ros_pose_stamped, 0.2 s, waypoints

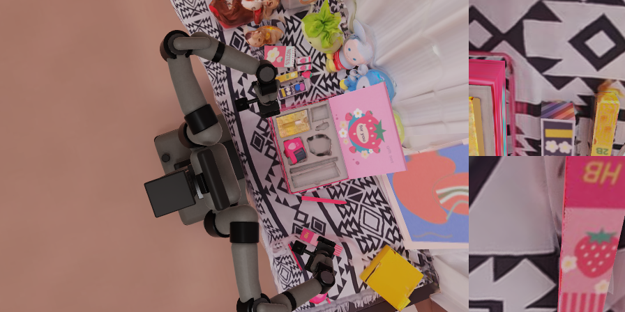R 297 -410 98, 1 0 -100, 69 72 1, 87. L 289 190 179, -2 0 -100, 5 100 0, 86. Base. Camera 123 79 2000, 0 -2 -100, 94 -33 1
right_pose: {position: {x: 0.2970, y: -0.4103, z: 0.0985}, orientation: {x: 0.372, y: 0.928, z: 0.001, w: 0.005}}
right_gripper: {position: 0.0868}
left_pose: {position: {x: 0.2893, y: 0.1901, z: 0.1787}, orientation: {x: -0.025, y: -1.000, z: -0.001, w: 0.011}}
left_gripper: {position: 0.0858}
base: {forward: 0.0000, left: 0.0000, turn_left: 0.000}

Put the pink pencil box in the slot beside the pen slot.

right_pose: {position: {x: 0.3043, y: -0.3827, z: 0.0934}, orientation: {x: 0.387, y: 0.922, z: -0.001, w: 0.010}}
right_gripper: {position: 0.0878}
left_pose: {position: {x: 0.2727, y: 0.2226, z: 0.1906}, orientation: {x: -0.024, y: -1.000, z: -0.001, w: 0.011}}
left_gripper: {position: 0.0863}
